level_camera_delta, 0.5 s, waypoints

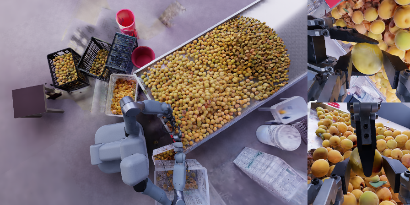R 226 1263 -82, -7 23 97, 88 -45 16, 43. L 228 1267 -84, 47 71 -53, 9 56 82, 39. Camera 1417, 1 99 11, 100 -1 0

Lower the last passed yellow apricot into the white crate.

R500500500500500500495 L500499500500500500517
